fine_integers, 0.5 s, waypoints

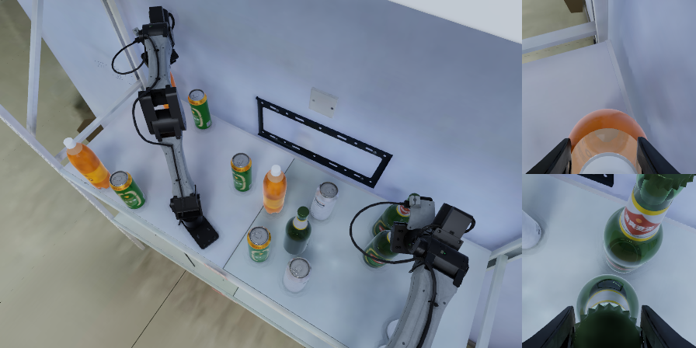R 373 -147 237, 41 39 -82, 70 -71 1, 42. L 199 770 225, -5 56 -83, 100 8 0, 40. Camera -83 -144 1029, 31 38 -87, 78 -63 0
37345,-14676,23707,-25977,-10642,-8123,4196,19930,76952,22532,-17920,-19498,-5510,3997

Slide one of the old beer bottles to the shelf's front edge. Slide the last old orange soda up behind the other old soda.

33880,-16102,26362,-25968,-9724,-9812,0,13577,75939,27373,-16693,-18861,-7114,0
